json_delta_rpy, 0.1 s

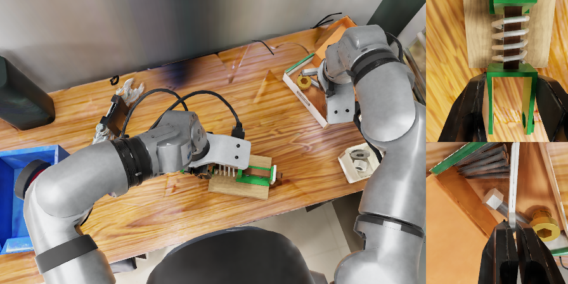R 349 -299 52, 20 -19 -96, 18 97 -15, 5. L 251 -23 50, -10 -21 -97, -91 42 0, 38. Camera 87 15 698, 30 -8 -95, -27 -96 0

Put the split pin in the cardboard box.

{"right": {"position": {"x": 0.0, "y": 0.0, "z": -1.7}, "grip": 0.02}, "left": {"grip": 0.00}}
